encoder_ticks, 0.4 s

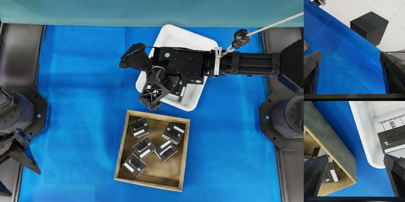R joints -8 23 -9 3 82 29, 52 -31 132, -5 -10 -99, 78 -62 2, 68. L joints -50 -55 59 0 30 0, -198 297 246, -63 -54 -56, -65 76 -1, 70. Camera -161 6 800, 28 0 -96, 2 -100 1
1952,2311,1950,2081,2985,2383,68,1484,1417,2714,2048,2394,2052,70

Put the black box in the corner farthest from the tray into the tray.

2148,2308,1990,1853,2794,2847,69,1484,1417,2714,2048,2394,2052,70
